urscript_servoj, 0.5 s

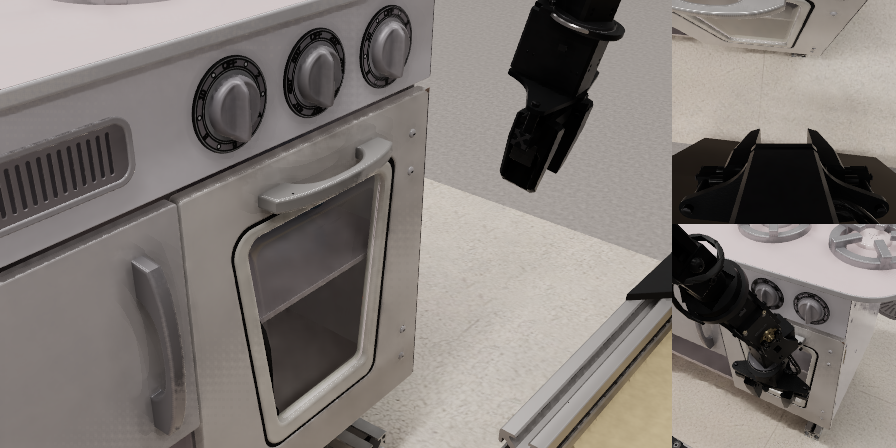R joints -11 1 61 11 19 -27, 199 -28 271, 23 6 -97, 10 -99 -4, 38. Camera -29 448 510, 56 -66 -49, -76 -65 0
servoj([-0.1968, 0.0170, 1.0571, 0.1840, 0.3296, -0.4702])
rq_move(82)

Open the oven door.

servoj([0.0218, 0.0268, 1.1527, 0.2835, 0.0231, -0.0517])
rq_move(84)
